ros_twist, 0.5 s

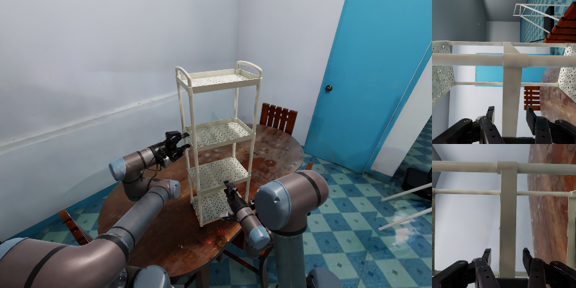R 402 32 295, 92 40 0, 0 0 -100, 52. L 429 210 553, 69 -73 -1, 0 0 -100, 52. Camera -310 68 1005, 84 1 -54, 1 -100 -1

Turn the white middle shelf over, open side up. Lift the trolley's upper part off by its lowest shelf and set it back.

right_twist: {linear: {x: 0.008, y: 0.003, z: 0.001}, angular: {x: 0.00, y: 0.00, z: 0.00}}
right_gripper: {position: 0.012}
left_twist: {linear: {x: 0.006, y: -0.006, z: 0.000}, angular: {x: 0.00, y: -0.02, z: 0.00}}
left_gripper: {position: 0.012}
